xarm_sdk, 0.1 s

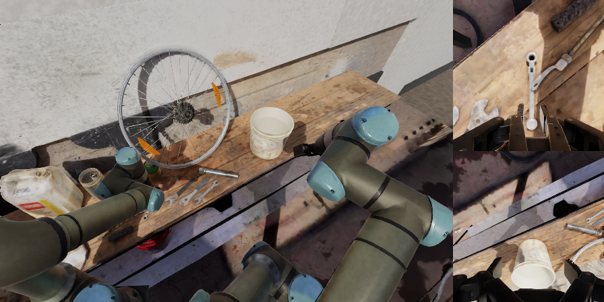R 370 -357 420, 48 -1 -88, -1 100 -2, 87. L 427 271 48, 0 0 -100, 18 98 0, 26. Camera -71 -55 980, 63 -3 -77, -4 -100 1
right.set_servo_cartesian([369.8, -357.0, 420.2, -179.0, 28.7, -178.7])
right.set_gripper_position(846)
left.set_servo_cartesian([427.5, 270.6, 47.7, 179.9, 0.0, 169.8])
left.set_gripper_position(255)

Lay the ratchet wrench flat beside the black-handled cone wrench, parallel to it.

right.set_gripper_position(847)
left.set_servo_cartesian([427.5, 270.7, 23.4, 179.8, 0.0, 169.8])
